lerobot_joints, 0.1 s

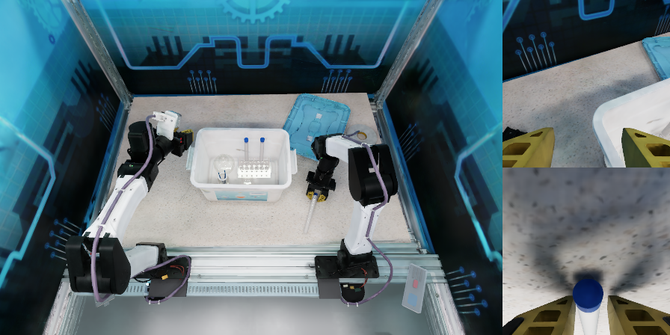R joints 9 114 69 -67 -11 28, 245 -231 15, -39 13 -91, -34 -94 1, 19. L joints -3 68 47 -2 21 8, 380 225 251, 85 -39 -36, -42 -91 0, 43. Camera -165 2 959, 50 0 -87, 0 -100 0
{"right_j1.pos": 9.4, "right_j2.pos": 113.8, "right_j3.pos": 69.2, "right_j4.pos": -67.3, "right_j5.pos": -10.9, "right_j6.pos": 27.9, "right_grip.pos": 20, "left_j1.pos": -2.9, "left_j2.pos": 67.7, "left_j3.pos": 47.3, "left_j4.pos": -2.1, "left_j5.pos": 20.7, "left_j6.pos": 7.9, "left_grip.pos": 46}

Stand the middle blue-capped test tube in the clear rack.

{"right_j1.pos": 9.5, "right_j2.pos": 114.4, "right_j3.pos": 69.7, "right_j4.pos": -67.8, "right_j5.pos": -11.5, "right_j6.pos": 27.6, "right_grip.pos": 9, "left_j1.pos": -2.9, "left_j2.pos": 67.7, "left_j3.pos": 47.3, "left_j4.pos": -2.1, "left_j5.pos": 20.7, "left_j6.pos": 7.9, "left_grip.pos": 46}
